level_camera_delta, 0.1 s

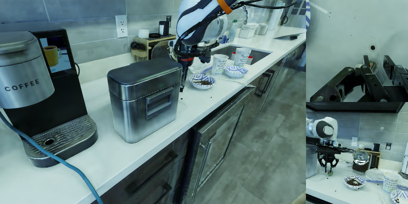R 136 343 655, 0 100 -1, -32 0 -95, 30. Camera 401, 1 54 84, 100 -2 0

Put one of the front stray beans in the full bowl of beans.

R500501501500500500499
